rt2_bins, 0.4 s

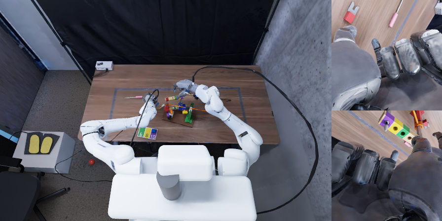R 524 -6 288, -2 29 -96, -99 -13 -2, 37, tips -54 -142 240, -50 -187 240, -25 -147 137, -3 -149 133, 15 -155 126. L 529 188 129, 7 52 -85, 100 -2 7, 36, tips -74 144 228, -73 189 228, -35 153 129, -16 156 127, 5 164 120. Camera -160 41 1321, 48 2 -88, -1 -100 -2

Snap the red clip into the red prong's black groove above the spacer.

0 128 128 128 127 128 128 149 128 128 128 128 128 128 128 128 128 128 128 128 128 128 128 129 136 101 142 131 124 149 128 128 128 128 128 128 128 128 128 128 128 128 128 128 128
